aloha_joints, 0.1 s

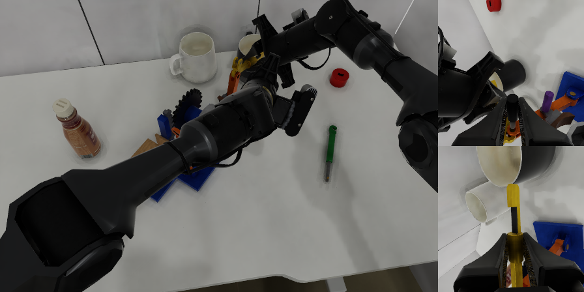R joints 10 129 -111 37 48 45, 539 -95 143, 39 55 -74, -65 -40 -65, 17. L joints -52 128 -108 45 38 43, 445 -101 169, 72 -25 -64, -53 41 -75, 13. Camera 24 15 687, 50 -4 -86, -8 -100 0
[-0.906, 2.227, -1.892, 0.790, 0.663, 0.752, 0.13, 0.174, 2.250, -1.932, 0.653, 0.846, 0.788, 0.17]

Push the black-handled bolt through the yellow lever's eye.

[-0.897, 2.221, -1.882, 0.788, 0.651, 0.763, 0.10, 0.175, 2.259, -1.930, 0.652, 0.842, 0.776, 0.14]
